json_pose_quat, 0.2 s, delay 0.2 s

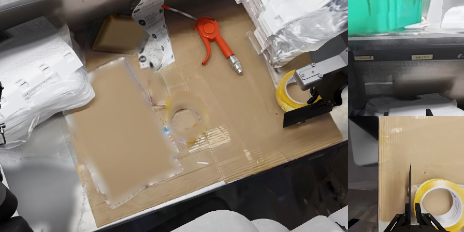R 251 -442 81, -9 35 -93, 98 -14 -15, 10. L 573 230 261, 96 -12 -27, -13 -99 -2, 70. Camera 102 23 1052, 27 -15 -95, -47 -88 0
{"right": {"position": [0.251, -0.442, 0.081], "rotation": [0.168, -0.750, -0.634, -0.081], "gripper": 0.010}, "left": {"position": [0.573, 0.230, 0.261], "rotation": [0.030, 0.795, -0.058, 0.603], "gripper": 0.070}}

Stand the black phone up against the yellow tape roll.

{"right": {"position": [0.250, -0.442, 0.080], "rotation": [0.168, -0.750, -0.635, -0.080], "gripper": 0.000}}
